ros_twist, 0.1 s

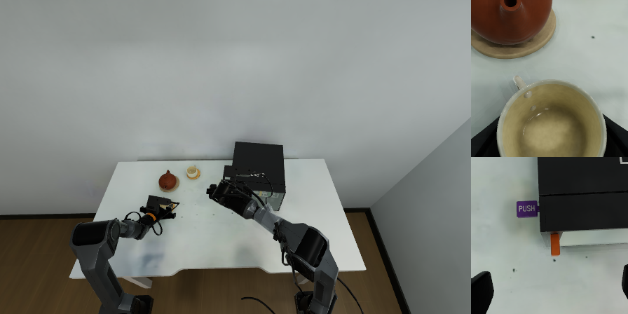R 364 -33 224, 49 -7 -87, -13 -99 0, 100. L 418 282 27, 76 -19 -62, -24 -97 0, 55. Camera -51 -34 945, 64 -2 -77, -3 -100 1

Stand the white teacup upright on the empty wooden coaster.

right_twist: {linear: {x: 0.000, y: 0.000, z: 0.000}, angular: {x: 0.00, y: 0.00, z: 0.00}}
right_gripper: {position: 0.100}
left_twist: {linear: {x: 0.000, y: 0.000, z: 0.000}, angular: {x: 0.00, y: 0.00, z: 0.00}}
left_gripper: {position: 0.078}
